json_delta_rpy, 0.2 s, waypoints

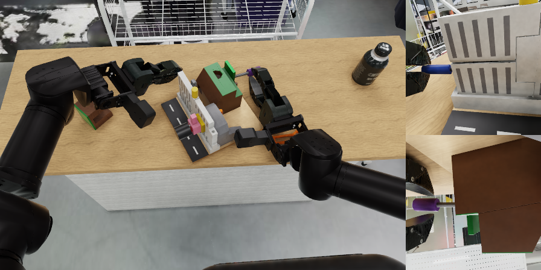R 658 -113 148, 96 25 -8, 10 -7 99, 31. L 675 96 158, 53 -69 -49, -19 46 -87, 11. Camera 136 55 827, 45 -2 -89, -5 -100 0

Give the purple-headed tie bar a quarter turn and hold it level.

{"right": {"position": {"x": 2.9, "y": -0.1, "z": 2.4}, "rotation": {"roll": -1.8, "pitch": -0.4, "yaw": 0.0}, "grip": 0.24}, "left": {"position": {"x": -0.1, "y": -0.1, "z": -0.2}, "rotation": {"roll": -0.1, "pitch": 0.0, "yaw": 0.0}, "grip": 0.00}}
